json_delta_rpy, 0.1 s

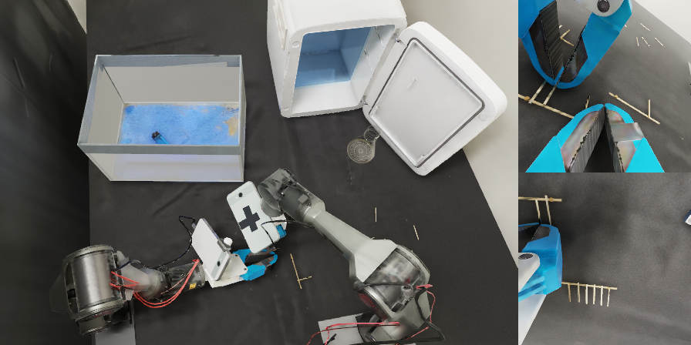R 221 -71 10, -4 3 -100, 89 46 -2, 1. L 149 -66 20, 34 -82 -46, -70 -55 46, 0. Camera 20 -30 968, 36 1 -93, 7 -100 1

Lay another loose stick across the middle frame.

{"right": {"position": {"x": 0.7, "y": -0.8, "z": -0.1}, "grip": 0.00}}
